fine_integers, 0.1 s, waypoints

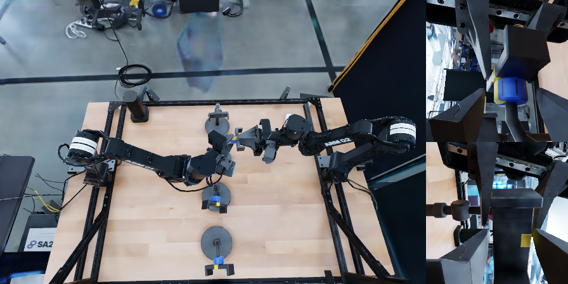R 83 -78 205, -2 100 0, 1 0 100, 36. L 76 -46 206, 72 -67 -18, -26 -1 -97, 43. Camera -261 18 923, 42 0 -91, -2 -100 0
8258,-7788,20497,175,-22094,-22059,3616,7590,-4589,20649,-10299,18876,-16985,4325

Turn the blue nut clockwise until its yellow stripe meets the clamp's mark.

8224,-8319,20530,412,-21985,-21949,6038,7155,-4221,20659,-10316,18813,-17058,4430
